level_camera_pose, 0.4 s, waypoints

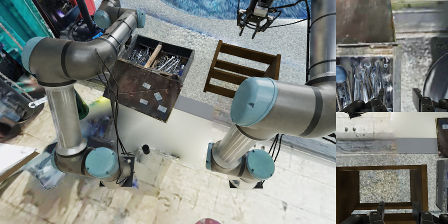R 341 581 678, -1 100 -3, -94 0 35, 48. L -272 842 881, -1 100 -3, -93 0 38, 48. Camera 977, 0 89 46, 100 0 0
R585645419499600497406500535048 L432710470499600497407500538048

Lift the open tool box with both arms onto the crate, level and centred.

R560670433499600497406500535048 L432711470498600497407500538048
